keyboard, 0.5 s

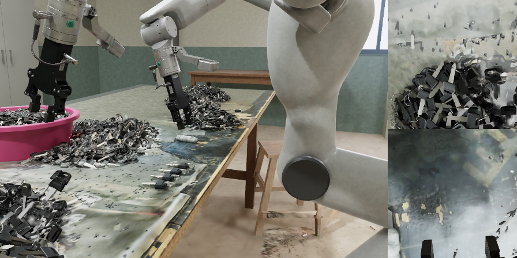R -25 209 991, 28 96 -8, -42 5 -90, 44. L -277 116 655, -35 93 13, 80 37 -48, 36. Camera 294, 0 23 97, 100 -1 0

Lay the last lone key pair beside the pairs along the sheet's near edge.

R> d5 r9 w73 i3 e4 j3
